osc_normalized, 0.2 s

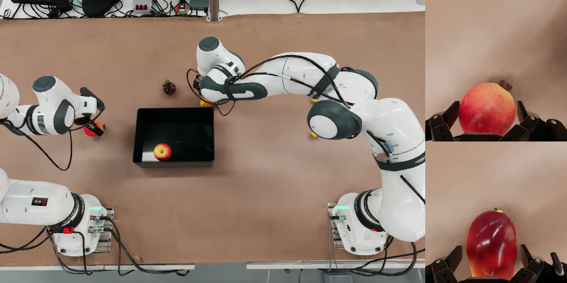R 500 33 20, -1 0 -100, -48 -88 0, 89. L 351 535 29, 0 0 -100, -64 -77 0, 89. Camera -81 14 1040, 34 1 -94, -1 -100 -1

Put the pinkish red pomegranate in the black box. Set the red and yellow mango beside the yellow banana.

[0.000, -0.004, 0.004, 0.000, 0.000, 0.000, -0.99, 0.000, 0.000, 0.000, 0.000, 0.000, 0.000, -1.00]
